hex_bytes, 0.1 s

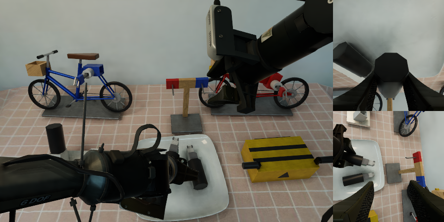R 88 268 323, -47 80 37, 5 -39 92, 51. L -5 469 263, 15 85 50, -96 1 27, 36. Camera 541, -2 72 70, 100 2 0

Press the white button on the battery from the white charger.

7688117FD7F376875479D82080783A808800804FFF
